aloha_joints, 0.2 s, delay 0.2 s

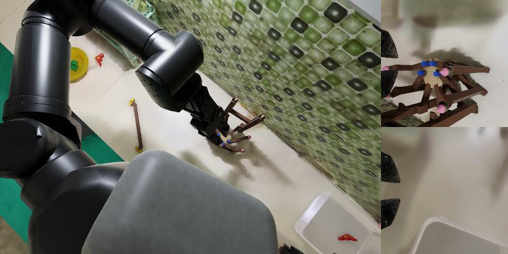R joints 94 -52 -69 -144 -64 53 10, 161 -416 107, 23 14 -96, 38 -92 -5, 22. L joints 97 130 96 -137 -88 -61 -11, 279 3 199, 6 -51 -86, 99 14 -1, 15. Camera 160 37 851, 11 10 -99, 67 -74 0
[1.695, 2.261, 1.669, -2.389, -1.529, -1.069, -0.201, 0.17, 1.633, -0.903, -1.212, -2.505, -1.126, 0.933, 0.171, 0.24]

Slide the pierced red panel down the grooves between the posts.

[1.695, 2.261, 1.669, -2.389, -1.529, -1.069, -0.201, 0.16, 1.610, -0.759, -1.090, -2.432, -1.052, 0.853, 0.146, 0.22]
